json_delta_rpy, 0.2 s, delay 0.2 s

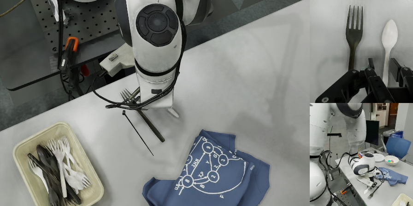R 366 40 32, 1 0 -100, -36 93 -1, 32. Camera 628 -82 808, -31 14 -94, 41 91 0

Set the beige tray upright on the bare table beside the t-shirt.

{"arm": {"position": {"x": 4.8, "y": -28.0, "z": 4.5}, "rotation": {"roll": 1.9, "pitch": 0.6, "yaw": -0.9}, "grip": 0.37}}
